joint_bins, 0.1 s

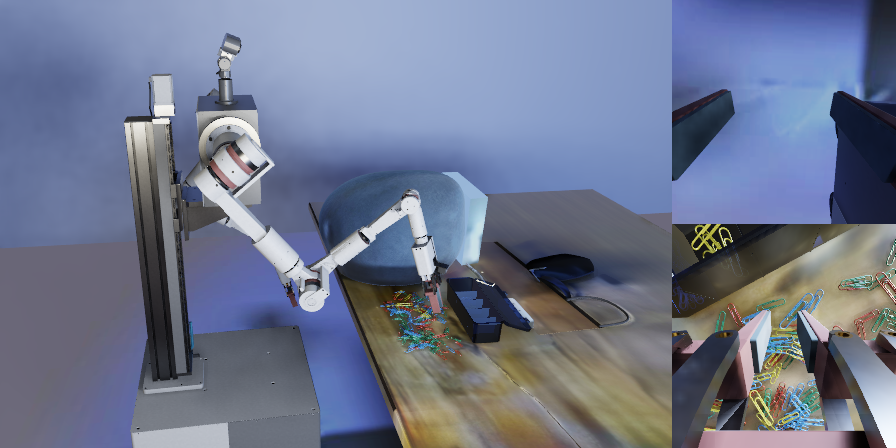R joints 129 -91 -78 -93 -15 115 13, 593 -392 34, 24 -13 -96, -50 -86 -1, 24. L joints -51 -81 103 -105 8 48 -20, 284 432 -336, 30 0 -95, 1 -100 0, 78. Torso joints 476. Base. Camera 28 -1959 873, 17 92 -34, 98 -18 0

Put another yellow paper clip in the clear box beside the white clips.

128 128 128 128 128 128 128 56 128 128 128 128 128 128 128 255 128 128 128 128
